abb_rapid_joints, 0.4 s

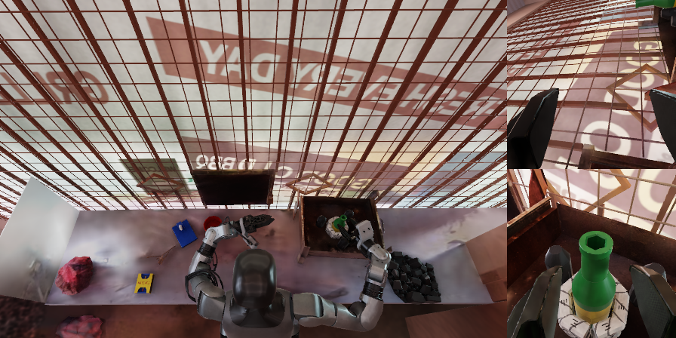R joints -2 -65 -38 4 49 30 57, 299 -319 218, 83 46 -32, 48 -88 -2, 49. L joints -49 34 -18 4 43 -51 -3, 293 -33 259, 22 -95 23, 25 -18 -95, 69. Camera -89 0 1191, 54 3 -84, 4 -100 -2
T_ROB_R: MoveAbsJ [-2.3,-65.0,-38.0,4.1,49.0,29.7,57.0], vmax, fine, tool0;
T_ROB_R: g_MoveTo 48.6;
T_ROB_L: MoveAbsJ [-49.4,34.3,-18.1,4.4,43.4,-50.8,-3.0], vmax, fine, tool0;
T_ROB_L: g_MoveTo 69.0;

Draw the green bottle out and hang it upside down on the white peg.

T_ROB_R: MoveAbsJ [-6.4,-65.2,-34.0,4.3,48.9,30.0,54.4], vmax, fine, tool0;
T_ROB_R: g_MoveTo 50.0;
T_ROB_L: g_MoveTo 70.0;
